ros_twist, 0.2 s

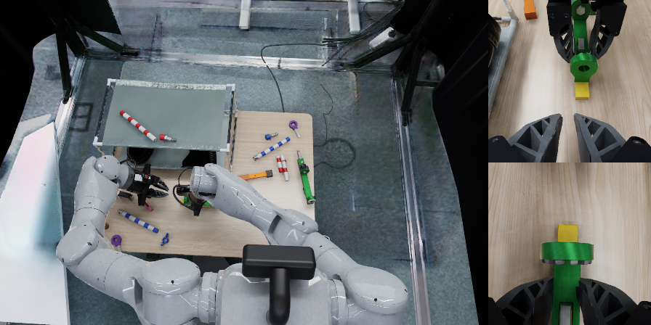R 342 251 29, 0 29 -96, 100 -1 0, 22. L 361 358 69, 0 -63 -78, -100 1 -1, 11. Camera -23 53 1304, 38 2 -92, 5 -100 0

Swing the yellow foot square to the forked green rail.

right_twist: {linear: {x: 0.000, y: 0.000, z: 0.000}, angular: {x: 0.00, y: 0.00, z: 0.00}}
right_gripper: {position: 0.009}
left_twist: {linear: {x: 0.012, y: -0.048, z: -0.027}, angular: {x: -0.15, y: -0.01, z: 0.00}}
left_gripper: {position: 0.000}
